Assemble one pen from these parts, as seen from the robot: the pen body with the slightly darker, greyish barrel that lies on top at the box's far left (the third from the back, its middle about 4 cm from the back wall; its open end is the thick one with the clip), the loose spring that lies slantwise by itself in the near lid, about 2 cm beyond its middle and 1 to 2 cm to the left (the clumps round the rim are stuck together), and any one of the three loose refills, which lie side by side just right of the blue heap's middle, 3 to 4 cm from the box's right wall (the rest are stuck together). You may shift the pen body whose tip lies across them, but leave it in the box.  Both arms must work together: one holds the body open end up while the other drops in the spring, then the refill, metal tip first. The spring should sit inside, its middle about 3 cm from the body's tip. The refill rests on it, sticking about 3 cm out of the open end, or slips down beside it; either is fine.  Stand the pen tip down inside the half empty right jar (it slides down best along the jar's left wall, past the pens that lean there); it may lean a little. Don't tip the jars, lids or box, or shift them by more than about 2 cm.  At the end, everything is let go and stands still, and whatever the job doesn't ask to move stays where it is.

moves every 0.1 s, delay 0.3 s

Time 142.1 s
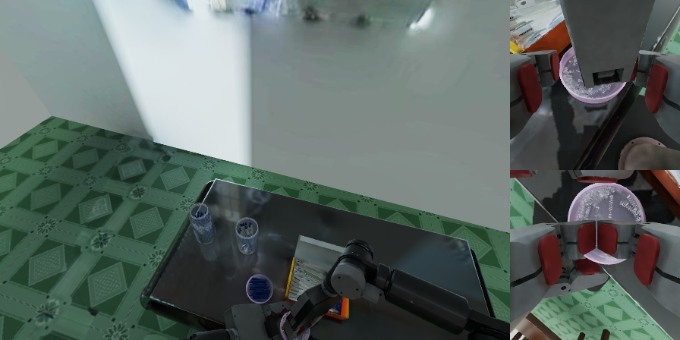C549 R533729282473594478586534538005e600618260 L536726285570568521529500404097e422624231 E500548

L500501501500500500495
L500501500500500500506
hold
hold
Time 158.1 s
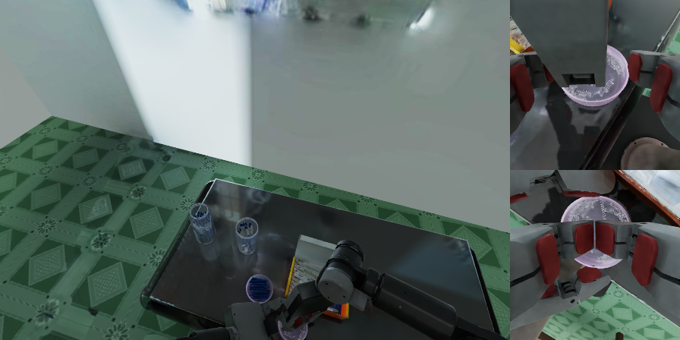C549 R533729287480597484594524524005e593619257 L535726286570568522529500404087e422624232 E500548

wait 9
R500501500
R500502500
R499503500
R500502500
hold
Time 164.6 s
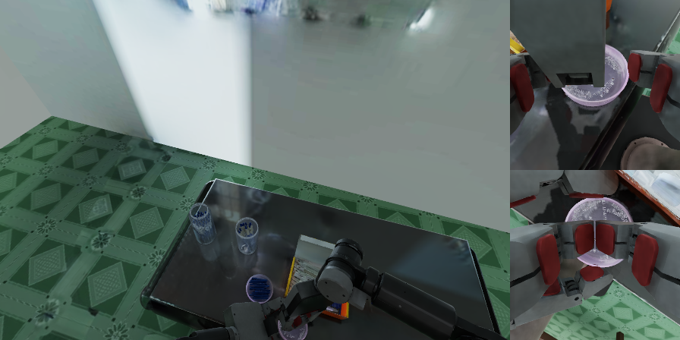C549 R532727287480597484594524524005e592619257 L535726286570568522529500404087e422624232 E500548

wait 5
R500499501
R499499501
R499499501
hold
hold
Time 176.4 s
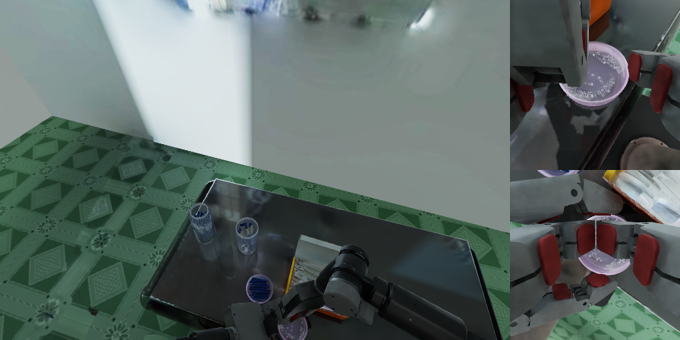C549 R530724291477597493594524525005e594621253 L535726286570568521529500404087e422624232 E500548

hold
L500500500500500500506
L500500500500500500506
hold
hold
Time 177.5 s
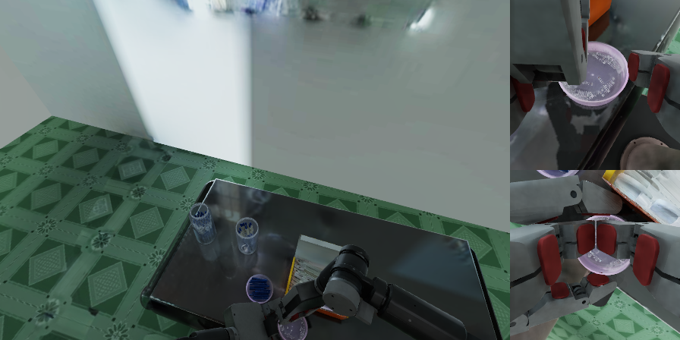C549 R530724291477597493594524525005e593621252 L535726286570568521529500404092e422624232 E500548

L500500500500500500506
L500499500500500500505
L500499500500500500505
L500498500
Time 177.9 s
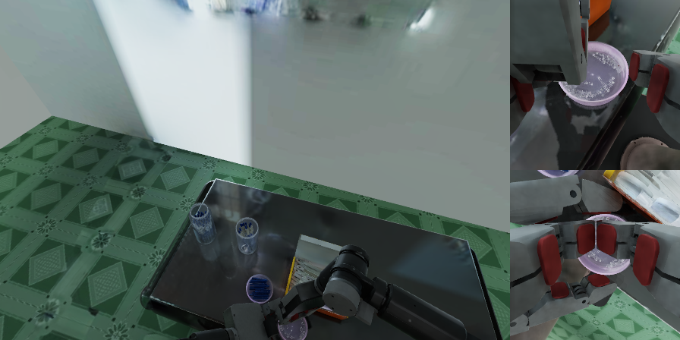C549 R530724291477597493594524525005e593621252 L535726286570568522529500404100e422624231 E500548

hold
hold
hold
hold
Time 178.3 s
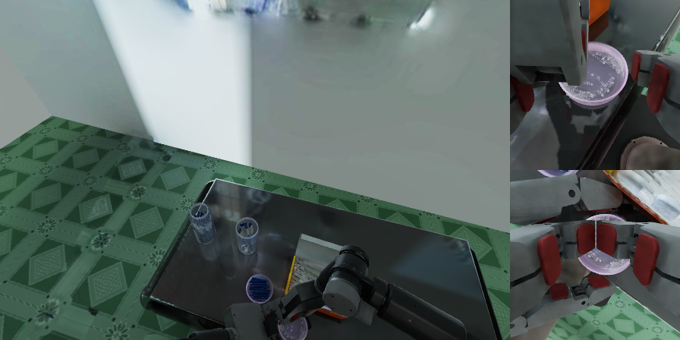C549 R530724291477597493594524525005e593621252 L535726285570568522529500404106e422624231 E500548

L499500499
L498501499
L497501499
L497501499
L495500498
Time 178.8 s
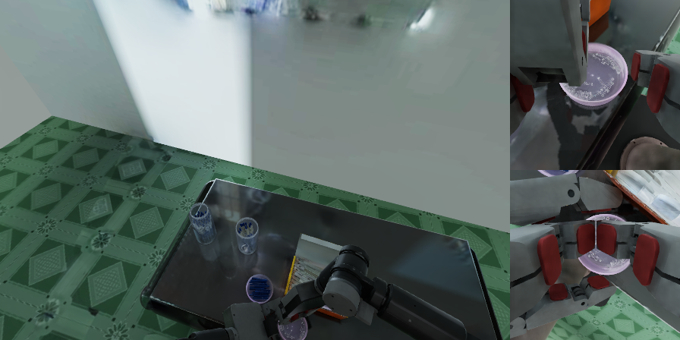C549 R530724291477597493594524525005e593621252 L535726285570568522529501404106e421624231 E500548

L492499497
L491499497
L491498497
L486488495
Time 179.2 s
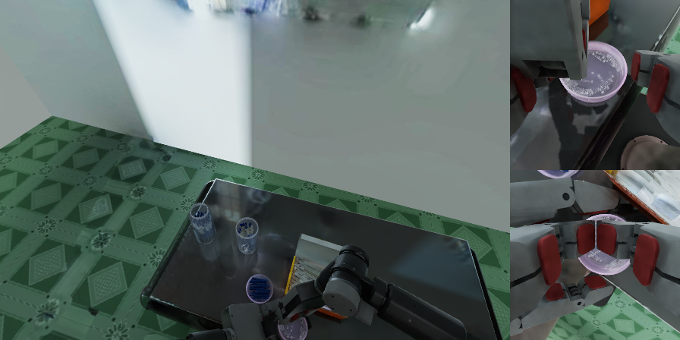C549 R530724291477597493594524525005e593621252 L533725285570568522529501404106e418625230 E500548

L480479493
L479470494
L478467492
L487481494e487499487
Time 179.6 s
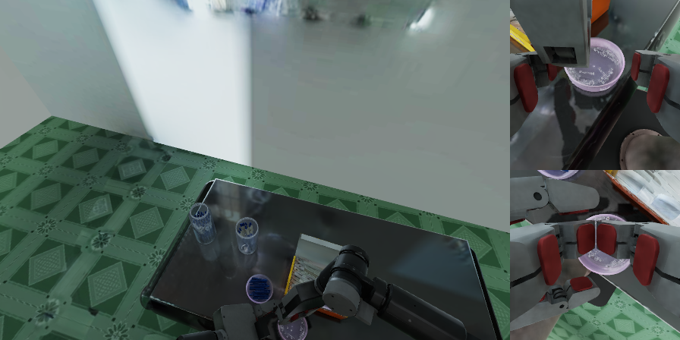C549 R530724291477597493594524525005e593621252 L526720283570568522529501404106e411626226 E500548

L496496497e501499492
hold
hold
hold
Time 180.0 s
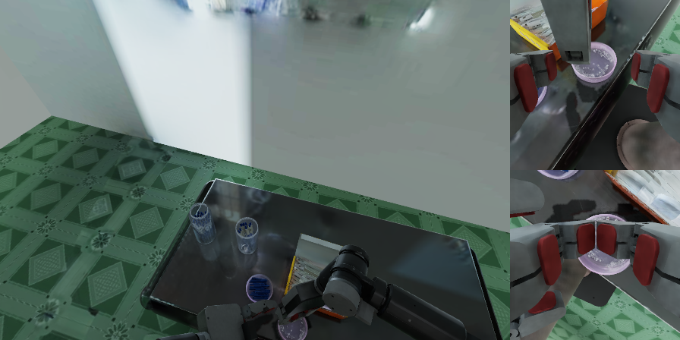C549 R529724291477597493594524525005e593621252 L520712281570568522529501404106e402627222 E500548

hold
R500499500
R500498500
R501495500
R500493500
R499483500500500500510e492501495
R500474500500500500510e491501495
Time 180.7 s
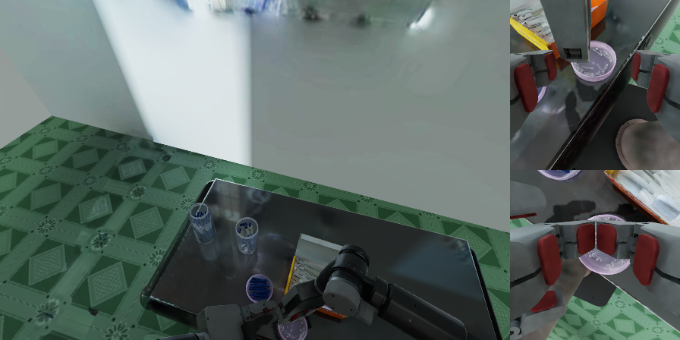C549 R529723291476597493594525525005e593621252 L520712281570568522529501404106e402627222 E500548

R497471500500501500511
R499471501500500500510
R498483501
R499497501
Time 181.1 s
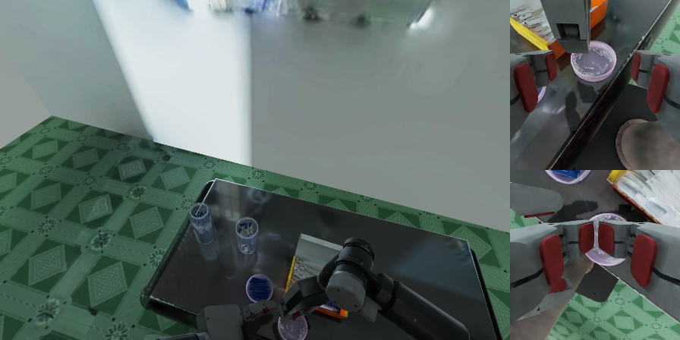C549 R530714290477597493594524524020e591621251 L520712281570568522529501404106e402627222 E500548

hold
hold
hold
hold
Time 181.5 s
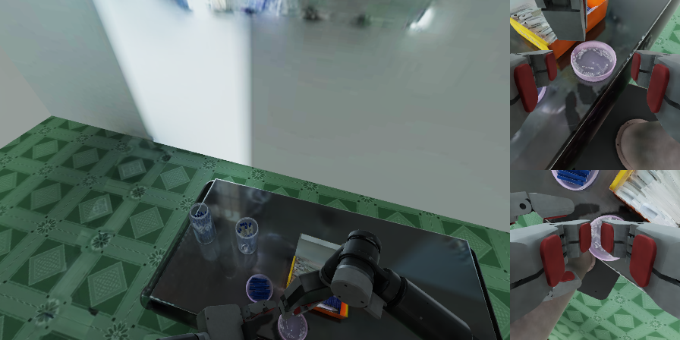C549 R530709292477597494594524525020e590621252 L520712281570568522529501404106e402627222 E500548

hold
hold
hold
hold
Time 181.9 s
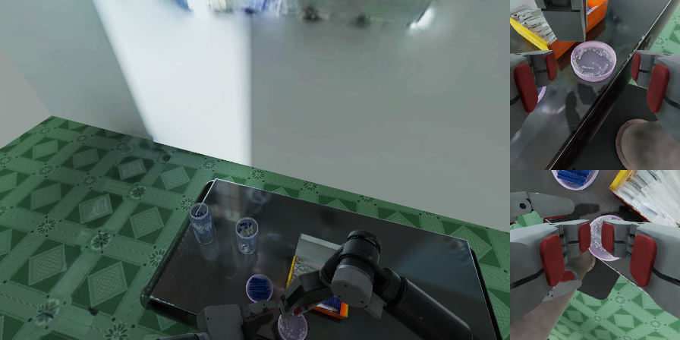C549 R530709292477597494594524525021e590621252 L520712281570568522529501404106e402627222 E500548

hold
hold
hold
hold
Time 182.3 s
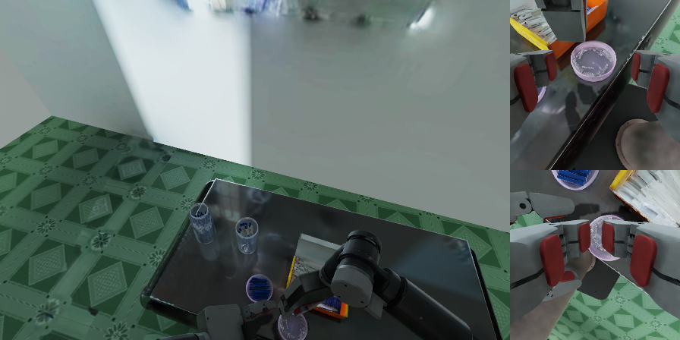C549 R530709292477597494594524525022e590621252 L520712281570568522529501404106e402627222 E500548

hold
hold
hold
hold
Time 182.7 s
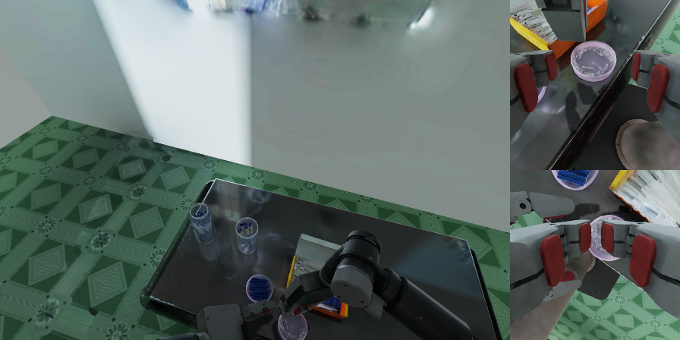C549 R530709292477597494594524525022e590621252 L520712281570568522529501404106e402627222 E500548

hold
hold
hold
hold
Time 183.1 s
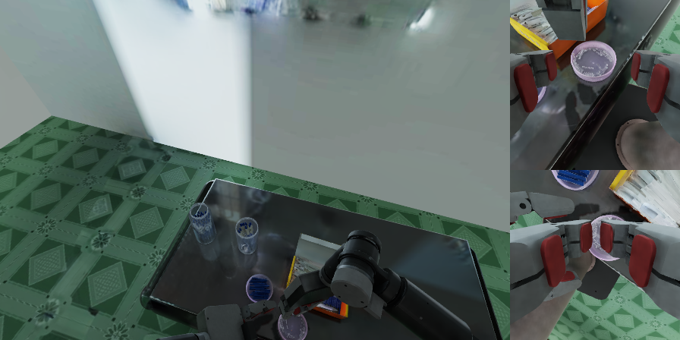C549 R530709292477597494594524525020e590621252 L520712281570568522529501404106e402627222 E500548

hold
hold
hold
hold
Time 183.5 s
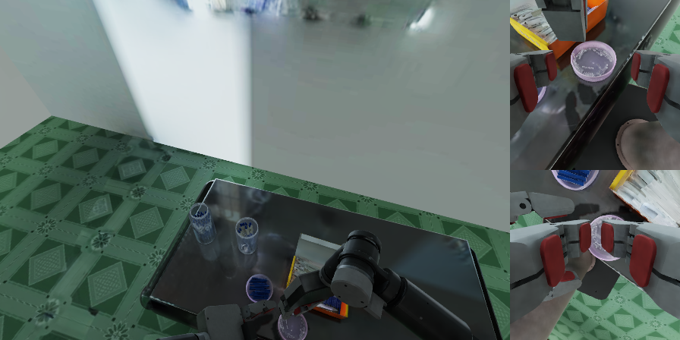C549 R530709292477597494594524525020e590621252 L520712281570568522529501404106e402627222 E500548

hold
hold
R504500502499508499500 L498498501504504500500
R508500505498516499500 L495496502508509501500
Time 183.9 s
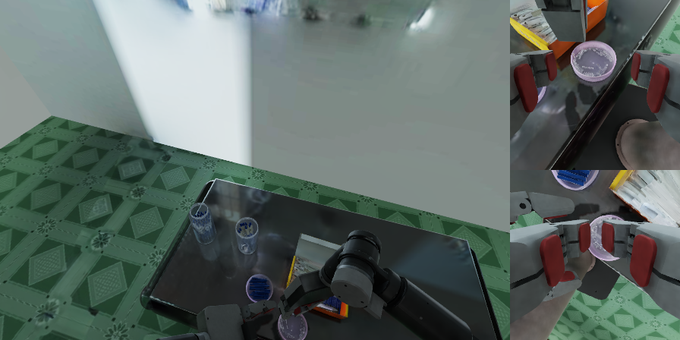C549 R530709292477597494594524525022e590621251 L520712281570568522529501404106e402627222 E500548

R509500506498518499506 L493496503509511502492
R509501505499517498505 L494495503509510501492e488500507
R509501505499517498500 L494495503510510501500e490499504
R509500504498517499505 L494495503509510501500
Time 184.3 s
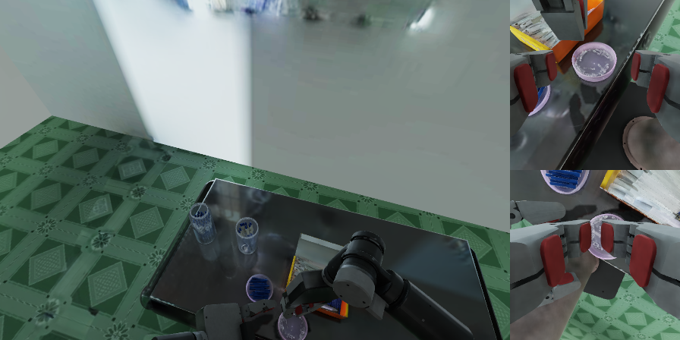C549 R532709292477597495597523510023e590622250 L519711281571567521521508403102e399627224 E500548

R509500505498517499506 L494495502509511501492
R509500505498517498500 L494495503510511501493e489498508
R509500505498518498500 L494495503510511501495e491498505
R509501505498517499505 L494494504509509501500
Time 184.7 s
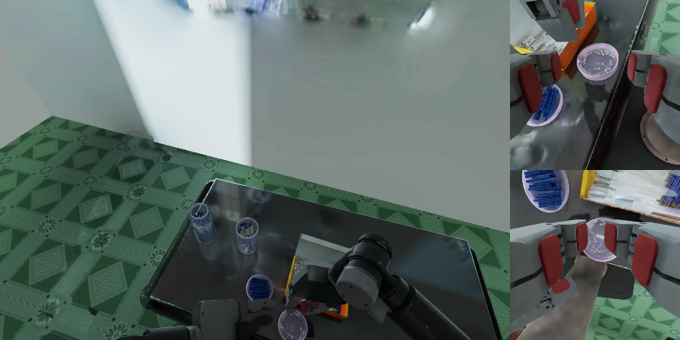C549 R537709295478598499596521480029e588623245 L517708283574565518503524403089e392626230 E500548

R509501505498517499508 L493495502509510501500
R510500505498518498500 L494495502509511501500
R509500505499517498500e502501499 L493496503510510501493e491497510
R509500506499517499500e504501500 L494495503510510501492e492497507
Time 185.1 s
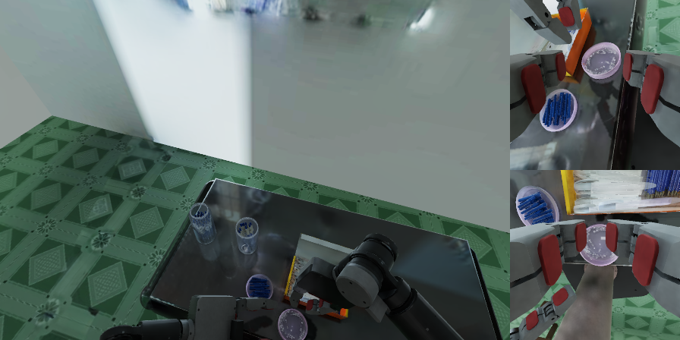C549 R540710297481598501589518458032e586623243 L514706284576563516490536407085e388625234 E500548

R510501506498517499505 L494495503509510501495
R509501505498517498500 L494495503509511501500
R509500505498518498500 L493495503509511501500e491495512
R509500505498517499500e502500502 L493495503510510501495e494497506
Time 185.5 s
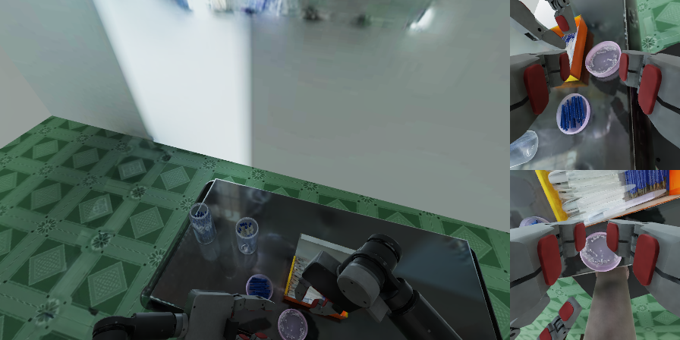C549 R545709300483599504572515433037e585623242 L512703285577562513473550418069e382623240 E500548

R509500505498517499505e505500504 L494494503509509501492
R511500506499517498500 L493496502509510502500
R510500506499517498500 L494495504509511501500
R509501506498518498505 L494495504510511501495
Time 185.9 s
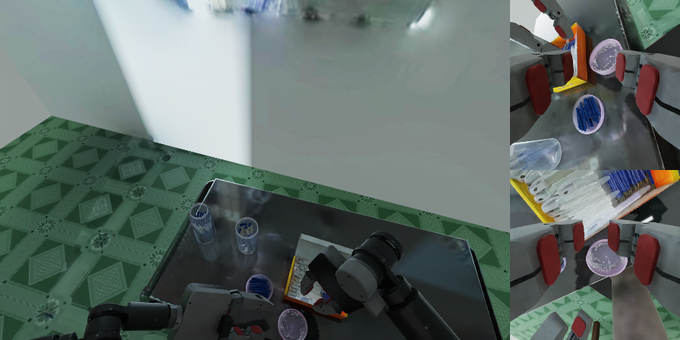C549 R550710302487599505552511415041e583623242 L509701286578562509460560431059e378620247 E500548

R509501506498518498506e502499507 L494494504510510501493e495496506
R509500506498517499500e506500508 L494495502509510501500
R511500506498517498500 L494495503509510501500
R510500506499517498500 L493495503509510501495
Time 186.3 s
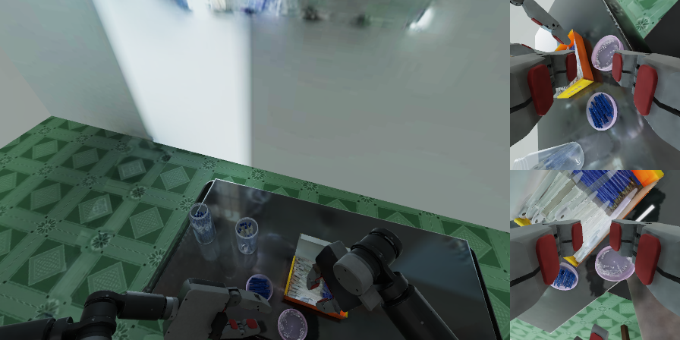C549 R554710305491599505526508404044e582622243 L507699287579562505449569448053e375617253 E500548

R505500503500509499500e505500504 L496497503505505500500
R504500502499508500505e508500507 L497498502504505500500
R508500504499512499505 L496497501506507501495e501501500
R506500505499511499500 L496496503506506501500e502503496
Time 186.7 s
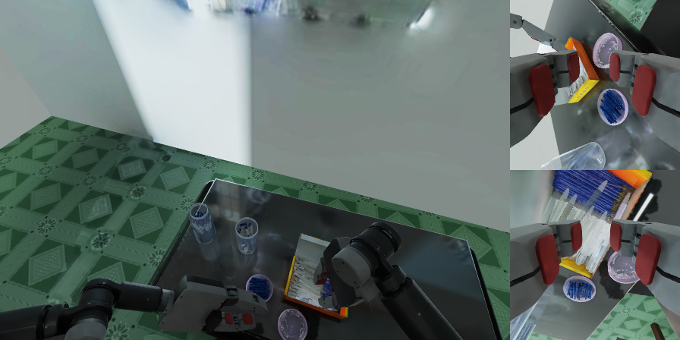C549 R557710306494600505506505400044e582621246 L505696288579562503444574463052e374615256 E500548

R505500503499510499505 L498495502505505500500
R505500504499510499500e507499508 L497497502505505500500
R505500503499509499500e510500509 L497497502505506500495
R506500503499507499500 L497498501504505501500e504505494
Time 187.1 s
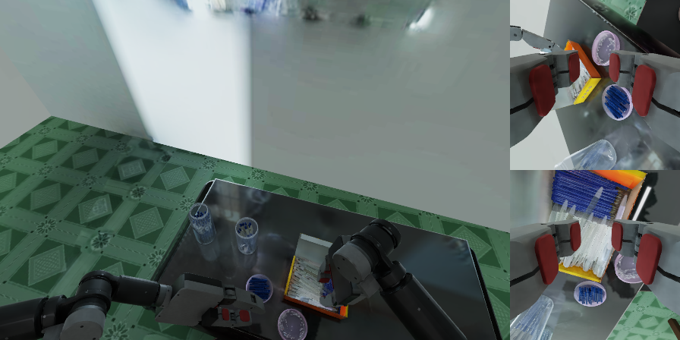C549 R560710307495600504492504400049e583621247 L503696289578562501440575474047e373615257 E500548

R504501503499507499505 L497498502504504501500e506509488
R504500503500507499500 L498498503503503500500
R503500502500506500500 L498498501503503500495
R502501501499505500500e508500506 L498499501503503500500e504505493
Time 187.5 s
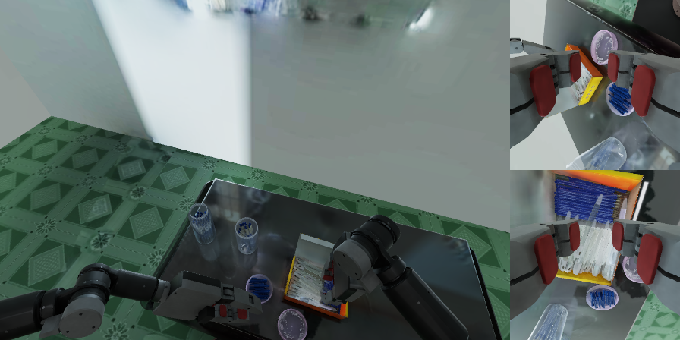C549 R562710309497600503479502402051e585620250 L501695289577563499437576484043e373614257 E500548

R503500502499505499500e510500508 L498499501503503501500e507508490
R504500503500504499500 L500498501502502500500
R502500501500503500500 L500499501502502500500
R502500501500503500500 L499499501502502500500e506506492
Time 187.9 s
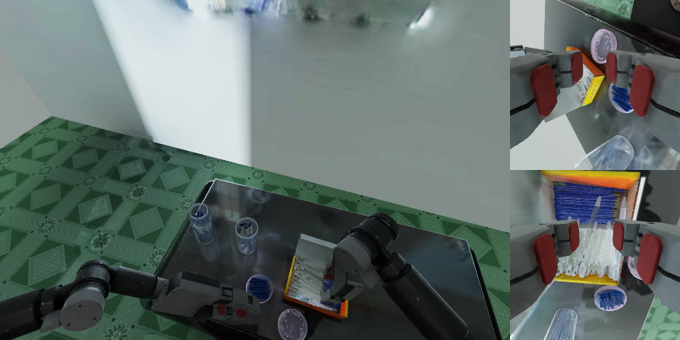C549 R563710310498600502469502405053e586620251 L501694290577564498436577491039e375616255 E500548

R502500502500504500500 L498499501502502500500e508508489
R502501501499504500500 L500498501501501500500
R502501501499503499500e507499506 L500498501502502500500
R502500501500503499500e508500506 L499499501502502500500
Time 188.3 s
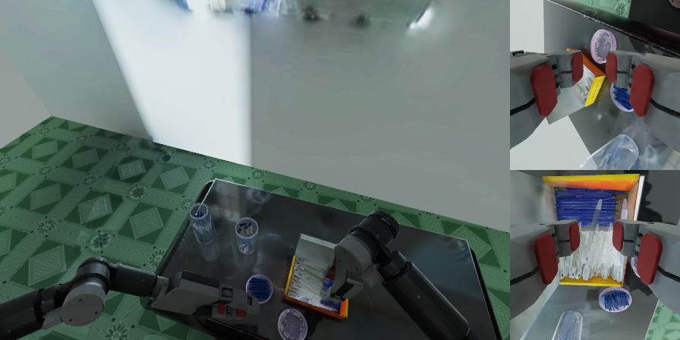C549 R564710310498600502465501406052e587620252 L500693290577564497436577496038e376617253 E500548

R503500502500504500500 L498500501502502500500e505504495
R502500501499504500500 L498499500502503500500e506505494
R502500501500503499500 L499498502502502500500
R502500502500503499500 L499499501502502500495
